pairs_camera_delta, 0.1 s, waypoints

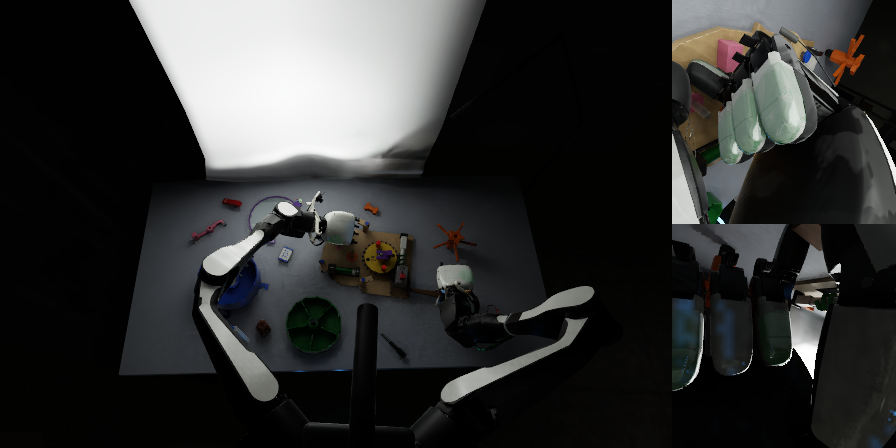R 303 202 1212, -48 26 83, -25 88 -42, 16, tips 44 91 63, 48 52 71, 19 76 -1, 32 72 -13, 47 73 -29. L 3 38 1299, 4 42 91, 100 2 -5, 0, tips 16 -83 62, 20 -60 66, 9 -76 -4, 27 -74 -14, 44 -77 -30. Camera 1209, 0 -42 -91

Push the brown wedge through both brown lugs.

R: position x=-11 y=-3 z=+0 rotation rx=-0.1 ry=-0.3 rz=+0.0 grip=-16 thumb thumb_x=+0 thumb_y=+0 thumb_z=+0 index index_x=+0 index_y=-1 index_z=+0 | L: position x=-6 y=+10 z=+8 rotation rx=-0.3 ry=-1.8 rz=+1.3 thumb thumb_x=+0 thumb_y=+0 thumb_z=+0 little little_x=+0 little_y=+0 little_z=+0
